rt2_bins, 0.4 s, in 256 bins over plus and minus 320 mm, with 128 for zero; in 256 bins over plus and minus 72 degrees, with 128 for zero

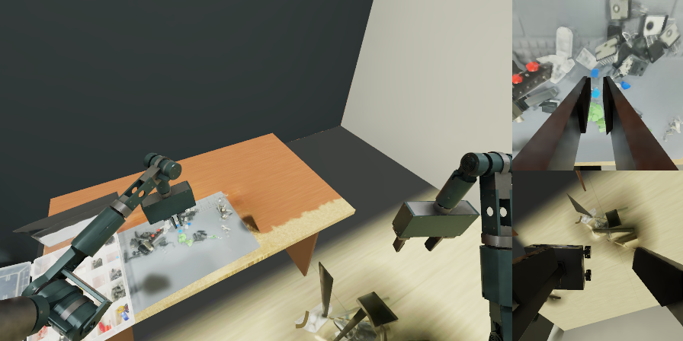R 472 -423 139, -1 -1 -100, 3 -100 1, 80. L 626 275 31, 4 -1 -100, 51 -86 3, 12. Base. Camera 109 0 725, 75 0 -66, 0 -100 0

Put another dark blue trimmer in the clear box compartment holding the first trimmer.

0 128 128 128 128 128 128 0 127 130 124 129 130 128 220 128 128 128
